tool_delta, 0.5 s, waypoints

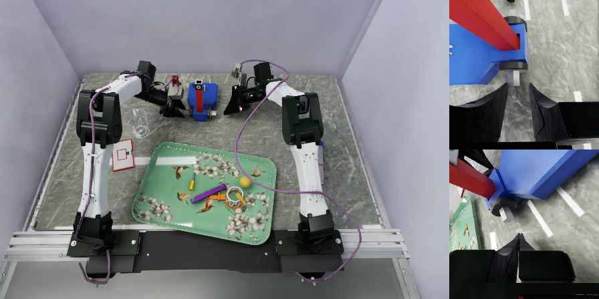R 18 842 700, -88 46 12, 42 63 65, 0. L -151 833 689, 86 52 2, -7 15 -99, 32. Camera 878, 1 85 53, 100 -1 0

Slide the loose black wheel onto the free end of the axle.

R494495494502499499500 L501495470501501501501
